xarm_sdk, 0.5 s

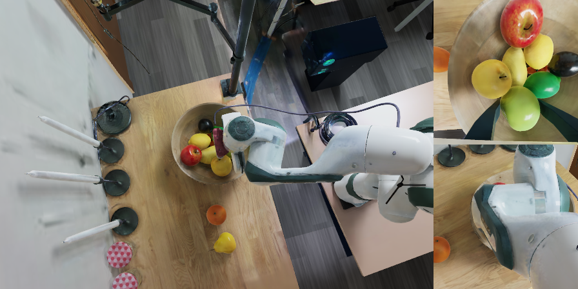R 467 -303 85, 1 0 -100, -14 -99 0, 79. Camera 580 -165 1107, -6 -17 -98, -95 32 0
arm.set_servo_cartesian([466.8, -303.4, 85.2, 179.9, -0.4, -8.3])
arm.set_gripper_position(789)

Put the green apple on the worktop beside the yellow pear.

arm.set_servo_cartesian([463.9, -296.7, 139.4, 180.1, 0.2, -8.3])
arm.set_gripper_position(742)
